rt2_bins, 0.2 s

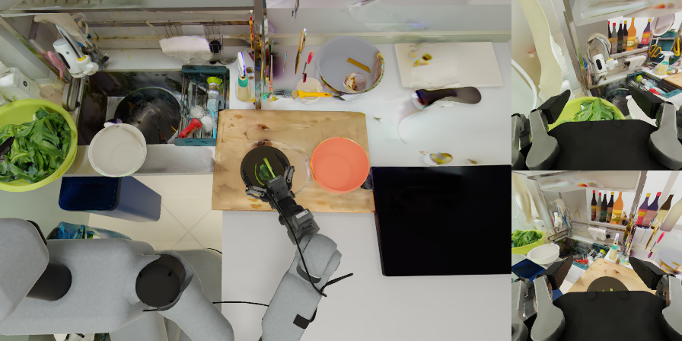R 297 -442 317, 86 42 -28, 45 -89 3, 100. L 411 319 303, 91 -30 -27, -33 -94 -6, 99. Camera 39 -426 1109, 28 -1 -96, -2 -100 0

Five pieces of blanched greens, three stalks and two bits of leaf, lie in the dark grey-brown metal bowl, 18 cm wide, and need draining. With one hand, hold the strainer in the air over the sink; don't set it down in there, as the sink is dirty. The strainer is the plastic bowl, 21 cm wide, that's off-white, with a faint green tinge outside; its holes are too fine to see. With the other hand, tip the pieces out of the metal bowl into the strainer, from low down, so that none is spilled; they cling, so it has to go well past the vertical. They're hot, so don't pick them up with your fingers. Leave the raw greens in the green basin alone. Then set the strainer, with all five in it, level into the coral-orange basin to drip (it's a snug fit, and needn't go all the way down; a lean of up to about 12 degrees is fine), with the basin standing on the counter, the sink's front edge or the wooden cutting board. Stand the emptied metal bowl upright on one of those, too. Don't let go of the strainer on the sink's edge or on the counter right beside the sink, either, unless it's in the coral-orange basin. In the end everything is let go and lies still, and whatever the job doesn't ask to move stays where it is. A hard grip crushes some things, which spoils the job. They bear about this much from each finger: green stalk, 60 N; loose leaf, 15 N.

0 123 126 114 116 133 139 29 122 116 114 141 128 103 29
